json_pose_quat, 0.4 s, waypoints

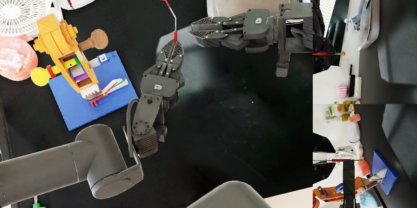R 409 -208 194, 53 76 -38, -66 65 37, 19. L 415 -163 155, 67 -65 -35, 65 75 -16, 6. Camera 190 1 928, 16 -8 -98, -46 -89 0
{"right": {"position": [0.409, -0.208, 0.194], "rotation": [0.433, -0.225, 0.799, 0.352], "gripper": 0.019}, "left": {"position": [0.415, -0.163, 0.155], "rotation": [0.507, 0.245, 0.785, -0.257], "gripper": 0.006}}

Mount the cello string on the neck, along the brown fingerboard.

{"right": {"position": [0.427, -0.184, 0.184], "rotation": [0.429, -0.222, 0.800, 0.356]}, "left": {"rotation": [0.507, 0.244, 0.785, -0.258], "gripper": 0.000}}
